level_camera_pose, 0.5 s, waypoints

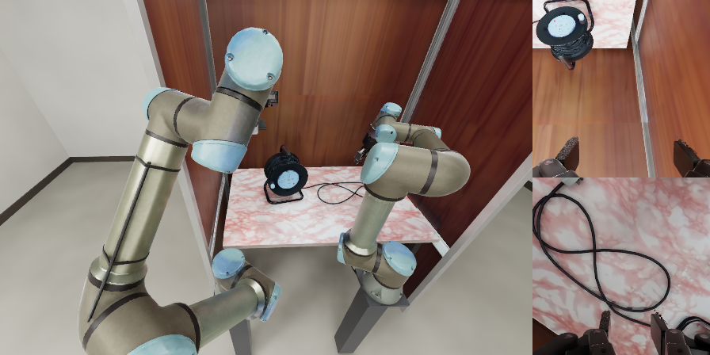R 488 650 990, -14 97 21, -73 4 -68, 41. L -56 211 591, -14 49 86, -99 -8 -12, 88. Camera 941, 0 61 79, 100 0 0
R622662497486597521427504432041 L486553398486549586401492488088

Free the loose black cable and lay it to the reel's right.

R630645484492595530403500474040
